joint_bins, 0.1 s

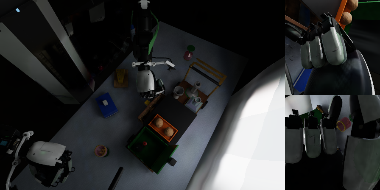R joints -77 -27 36 16 54 -115, 391 -326 150, 25 -24 -94, -71 -71 -1, 24, tips 39 93 67, 40 44 72, 23 74 8, 39 72 -5, 53 72 -17. L joints 40 -58 55 9 -16 106, 442 170 79, 13 8 -99, 48 -88 -1, 0, tips 32 -86 67, 30 -60 68, 20 -74 9, 32 -73 -5, 47 -73 -20. Camera 578 -108 717, -26 32 -91, 77 63 0

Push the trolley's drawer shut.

128 128 128 128 128 128 79 128 128 128 128 128 128 128 128 128 128 128 128 128 128 128 127 127 130 134 129 122 0 128 128 128 128 128 128 128 128 128 128 128 128 128 128 128
